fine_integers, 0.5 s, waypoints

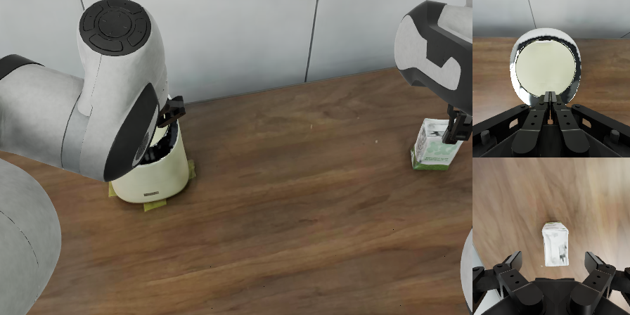R 504 -434 131, -1 1 -100, -96 29 1, 85. L 541 31 188, 26 0 -97, 0 -100 0, 2. Camera 5 10 1006, 49 -11 -87, -21 -98 0
50440,-43443,13058,18688,-25240,-168,8491,54109,3148,18840,31119,34,4074,155

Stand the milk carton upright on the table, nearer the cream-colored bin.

49812,-43512,8258,18739,-25222,-142,8491,55059,3761,17440,31158,529,4049,11
